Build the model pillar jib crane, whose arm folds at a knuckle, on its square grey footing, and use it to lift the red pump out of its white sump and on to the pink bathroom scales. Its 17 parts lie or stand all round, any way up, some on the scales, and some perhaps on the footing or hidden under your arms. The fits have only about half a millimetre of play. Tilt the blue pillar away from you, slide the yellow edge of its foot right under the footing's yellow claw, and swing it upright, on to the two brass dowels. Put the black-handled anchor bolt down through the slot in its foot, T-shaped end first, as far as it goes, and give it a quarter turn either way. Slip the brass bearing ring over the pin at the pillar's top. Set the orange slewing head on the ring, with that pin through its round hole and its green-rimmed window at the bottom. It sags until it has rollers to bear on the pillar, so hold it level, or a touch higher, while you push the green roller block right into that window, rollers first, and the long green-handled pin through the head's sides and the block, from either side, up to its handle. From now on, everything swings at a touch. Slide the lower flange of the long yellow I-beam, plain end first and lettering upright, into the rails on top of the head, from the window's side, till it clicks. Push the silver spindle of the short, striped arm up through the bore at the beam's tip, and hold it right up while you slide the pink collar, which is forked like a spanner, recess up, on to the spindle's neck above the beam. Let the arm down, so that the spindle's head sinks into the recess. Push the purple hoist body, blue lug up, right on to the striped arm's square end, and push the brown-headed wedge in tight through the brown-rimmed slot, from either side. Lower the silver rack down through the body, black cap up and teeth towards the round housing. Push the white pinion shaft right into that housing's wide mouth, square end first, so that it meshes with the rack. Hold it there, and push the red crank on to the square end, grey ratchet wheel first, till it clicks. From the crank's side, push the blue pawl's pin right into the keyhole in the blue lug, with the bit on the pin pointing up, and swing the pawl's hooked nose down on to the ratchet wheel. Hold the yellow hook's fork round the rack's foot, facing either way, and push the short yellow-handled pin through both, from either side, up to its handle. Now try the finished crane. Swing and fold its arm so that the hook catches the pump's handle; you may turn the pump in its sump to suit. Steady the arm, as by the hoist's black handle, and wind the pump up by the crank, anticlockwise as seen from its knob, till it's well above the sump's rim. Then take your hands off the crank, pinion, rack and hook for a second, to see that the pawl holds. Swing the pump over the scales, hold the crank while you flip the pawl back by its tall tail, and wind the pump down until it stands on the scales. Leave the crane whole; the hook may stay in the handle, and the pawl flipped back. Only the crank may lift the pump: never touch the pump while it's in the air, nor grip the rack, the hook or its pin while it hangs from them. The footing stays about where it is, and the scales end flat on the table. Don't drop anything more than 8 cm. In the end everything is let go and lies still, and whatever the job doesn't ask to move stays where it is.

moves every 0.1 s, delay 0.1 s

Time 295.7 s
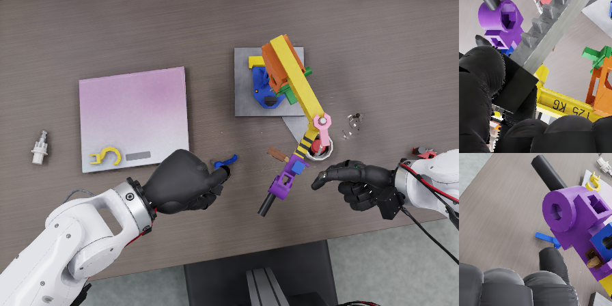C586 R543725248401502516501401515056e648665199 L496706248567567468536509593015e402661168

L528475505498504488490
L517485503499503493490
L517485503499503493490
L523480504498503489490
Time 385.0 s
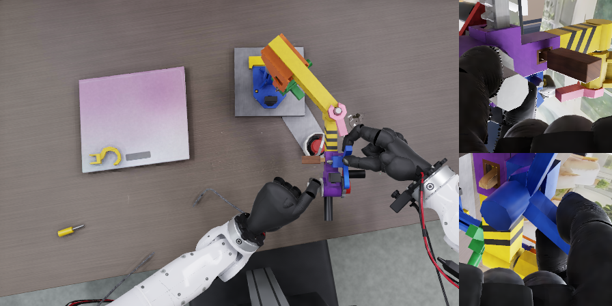C586 R554722265400496502500456410007e651666186 L542738248593523528498427568017e437721175

R501499494518499501497
R501501496509500501497
R500502498
R500501499
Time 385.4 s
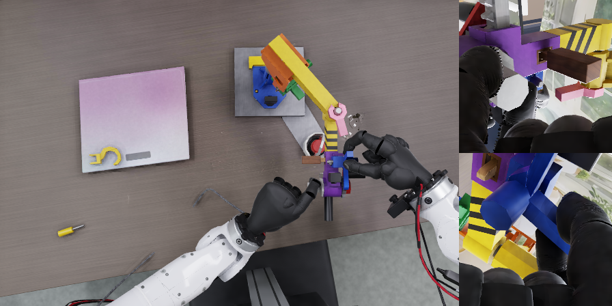C586 R554722263400495500501473404007e651667187 L542738248593523528498427568017e437721175

hold
R500501499500500500514
R500501500500500500508
hold
hold
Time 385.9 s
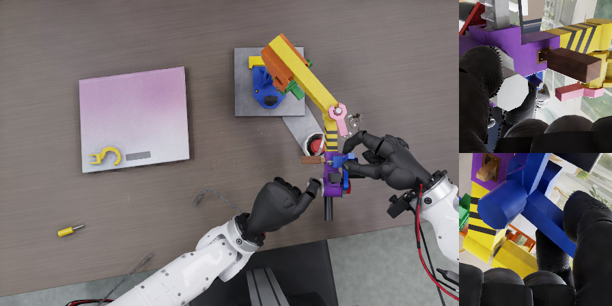C586 R554722263400495501501473404011e651667187 L542738248593523528498427568017e437721175

hold
hold
R500500500500500499512
R500500500501500499512
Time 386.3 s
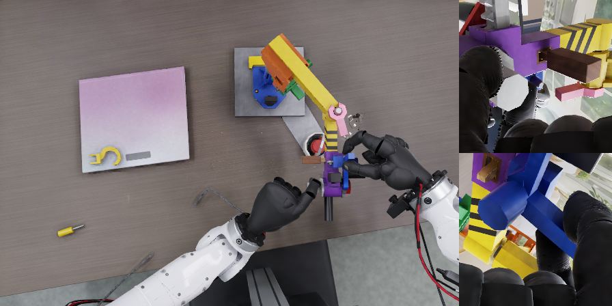C586 R554722263400495501501473404013e651667187 L542738248593523528498427568017e437721175

R499499500501500500506
hold
hold
hold
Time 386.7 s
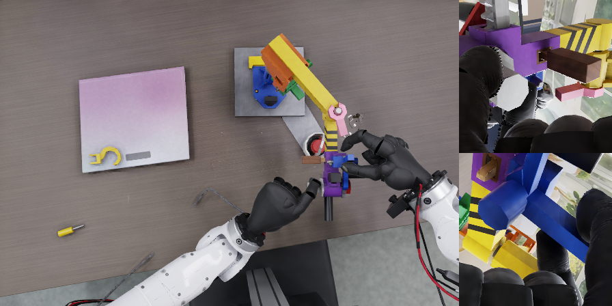C586 R554722263400495501501474403021e651667187 L542738248593523528498427568017e437721175

hold
R507501500
R512501500
R511501501
R509500501
R509500500
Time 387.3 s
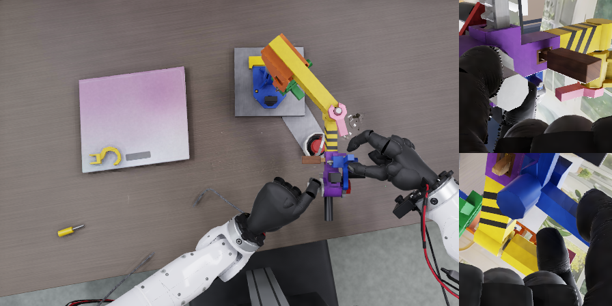C586 R557722263400495501501473404021e652666184 L542738248593523528498427568017e437721175

R510500501
R509500501
R508499502
R508499502
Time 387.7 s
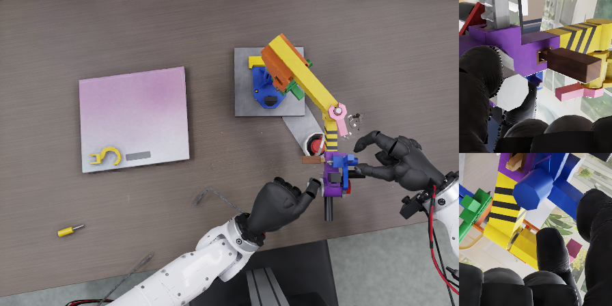C586 R561723263400495501501473404021e652666182 L542738248593523528498427568017e437721175

R507499501
R504499501
R501499501
hold
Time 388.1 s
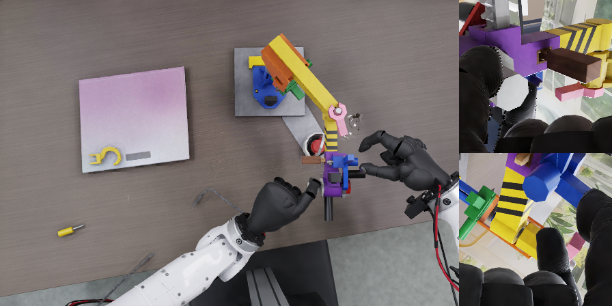C586 R563723263400495501500473404021e652666180 L542738248593523528498427568017e436721175

hold
R504491507498494497514 L494500498500503500490
R507483513495489494514 L489500496500505500490
R511474522495488493520 L480500495500507500490
R511472522494487492515 L475500493500509500490
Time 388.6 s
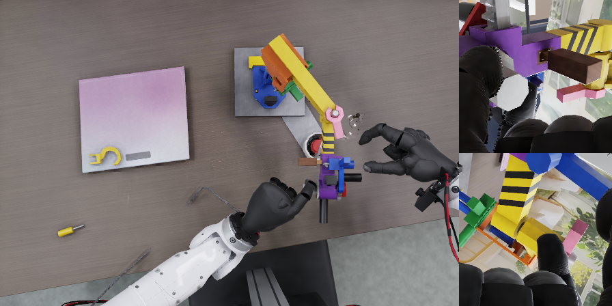C586 R564718266401502487512465407041e652666181 L538738246595523521502427569017e433718175

R511471523495486492520 L471500494500510501490
R510471524495486492514 L471500496500510501490
R510472524494486492519 L470501497501510500490
R509472523494485492515 L470501498501510500490
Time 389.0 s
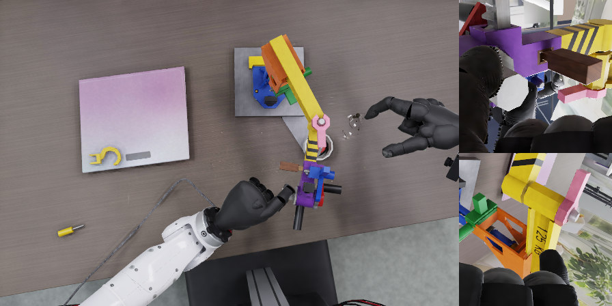C586 R568710272406510468525454415063e651665188 L527737245597523509511427568017e427714175

R505482516497492496507 L483501499500505501490
R504484515498494496500 L489501500500503501490
R506486511495491495500 L490500499500504500490
R505482515496491496500 L488501500501504500490
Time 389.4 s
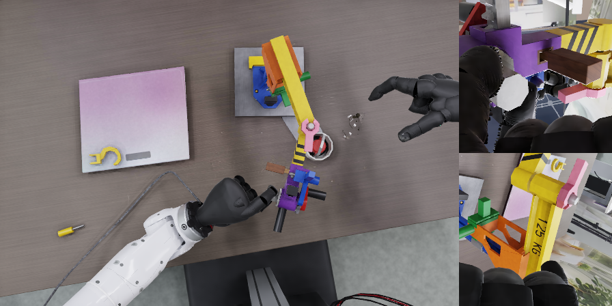C586 R571702277413514453533446423073e647662199 L520738244597523501517427567017e424710176

R502490510498495498500 L493501500
R502492508499497498500 L496501500500502501490
R503492506498496497500 L496501500
R502491508498496498500 L496501500
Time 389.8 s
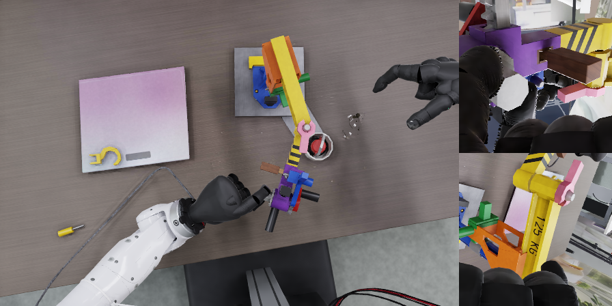C586 R573698281418516445537441428073e644660207 L517738244597523498519427566017e423709177

R501492507498496498500 L497501499500501500490
R501494506499496498500 L497501499
R501493505499496499500 L497501499500502500490
R502493505498497498500 L497501499
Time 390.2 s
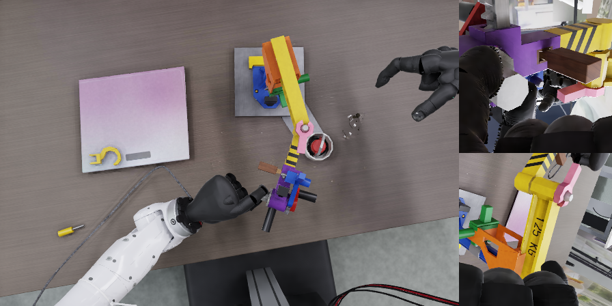C586 R573696283422516440540438432073e640658212 L516738244597523496520427566017e423709177

R501494505 L498501500
R499496503
Re499505502
hold
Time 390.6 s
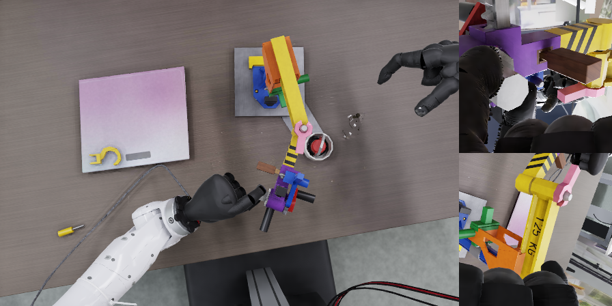C586 R574694284424517438540437433073e639657214 L515738245597523495520427565017e423709177

hold
hold
hold
hold
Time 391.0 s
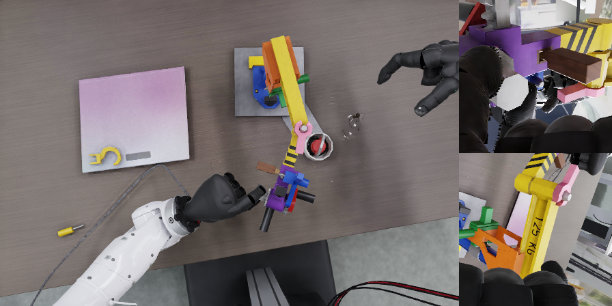C586 R574694284423517438540437434073e639658214 L515738245597523495520427565017e423709178

L500500499500500500514
L500500499500500500508
L500500499500500500505
hold
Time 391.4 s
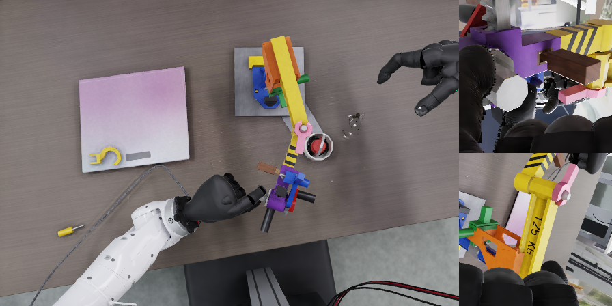C586 R574694284423517438540437433073e639658214 L515738244597523495521427565022e423709177

hold
hold
L500500501500500500524
L500499501500499500524
L500498501500499499511
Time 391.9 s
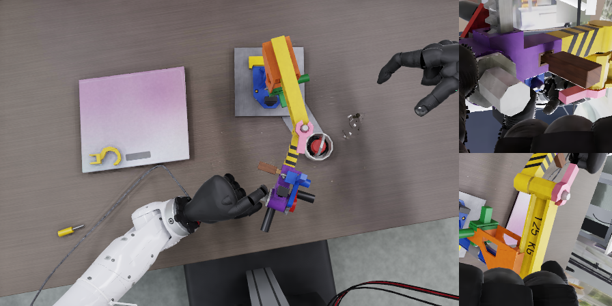C586 R574694284423517438540437433073e639658214 L515738244597524495521427566037e423709177

L500497501
L500498502
L501499502
hold
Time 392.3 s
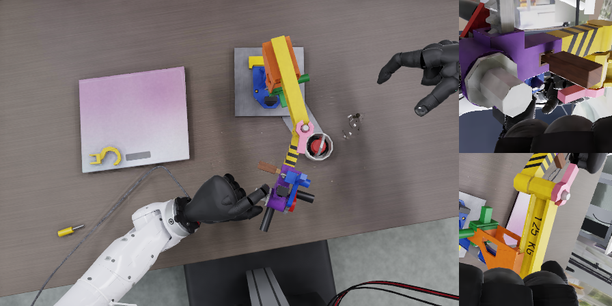C586 R574694284423517438540437433073e639658214 L515738244597523496520427566044e422708177

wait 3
R489500497503497501493 L490494497
R478501494506495502493 L481488494
R471500491509493502490 L471495497498498503500
R470500490511492502493 L467502501495496505500
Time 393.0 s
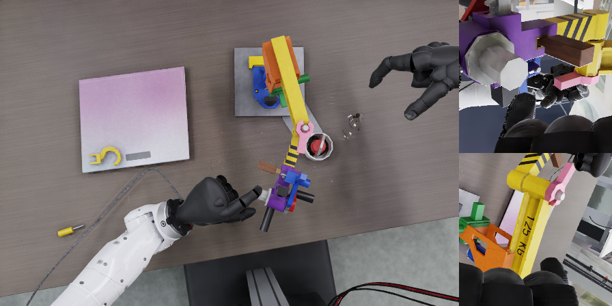C586 R568694283426520436544441432066e639658215 L510736243597523496520428566044e419706175

R472499491510492502500 L468506503494496505500
R474500491510493502494 L470509505494496505500
R475500491510493503493 L469514507493495507500
R475500490510492503500 L467516509492494507500
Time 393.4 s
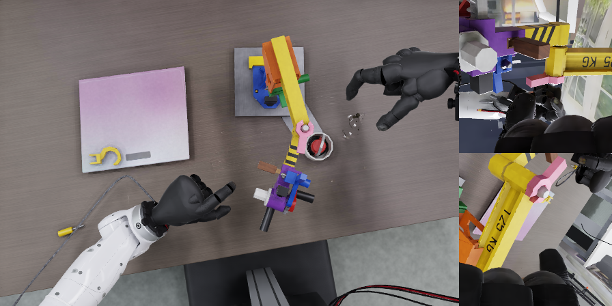C586 R558694280432528432552453429055e638658215 L497739245595530500520435573044e414700171

R484500495506495502500 L479510506495496505500
R484500494506495502493 L479510505495496505500
R482500494509494502493 L473512507493495506500
R477500491510493502500 L467515509492494507500
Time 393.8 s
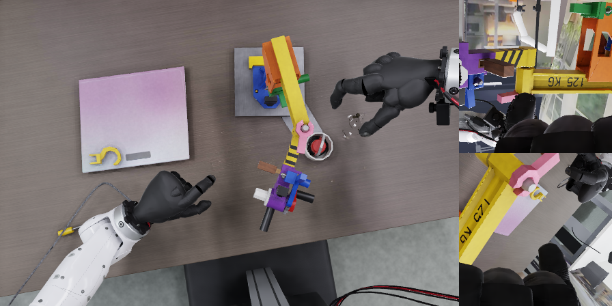C586 R550695277437534430559463428047e638659216 L487744248593538503520444580044e411697168

R485499495506496502500e498506503 L478509506496496504500
R486499494506495502500e498506503 L478509506496496505500
R483500494508494502500 L473513507493495506500
R479500491509492503500 L466515509492494507500
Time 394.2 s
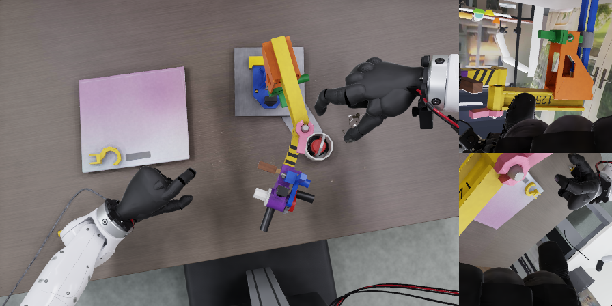C586 R544695275442541430565473429046e637660217 L477748251589545506518452586044e409694166

R486500494506495502500 L478510506495496504500
R487500495506496502500 L478509506495496505505
R484499494509494502500 L473513507493495506505
R481499491510492502500 L465514510493494507500
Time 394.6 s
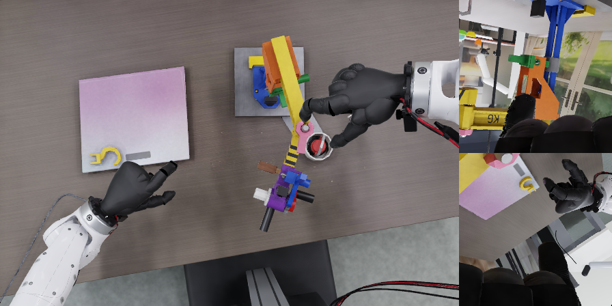C586 R538695273446548431571482432046e636660218 L467753254585552508515462591047e408691165

R487499494506495502500 L478509506495496505500
R488499495506495502500 L478509506495496505500
R486500495509494502500 L473512508493495506500
R482499492509493503500 L466514510493494507500
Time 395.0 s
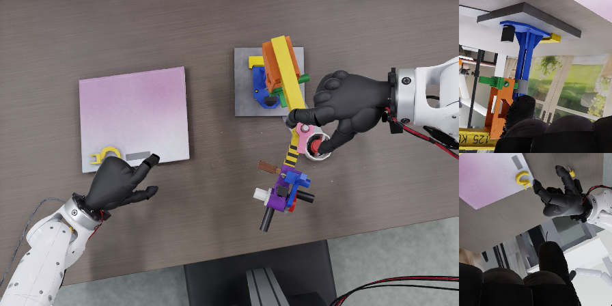C586 R533695271451555432577491437046e634660220 L457758257580559508511471595048e407689165

R488499494505495502500 L477508506496496504500
R489500494506495502500 L478509506495496504500
R488500494509494503500 L472513507493495506500
R485499491509492503500 L467514510493494507500
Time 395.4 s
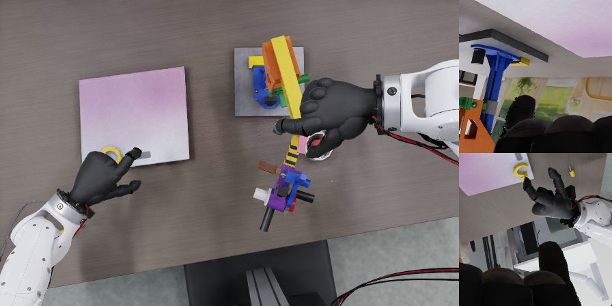C586 R528695269455561435582500443046e633661221 L446763260575565508506480598048e407689165

R490499495506495502500 L479509506495496505500
R490499495506495502500 L480509506495496504500
R488500494509494502500 L473512508493495506500
R486500492510492503500 L468514510493494507500
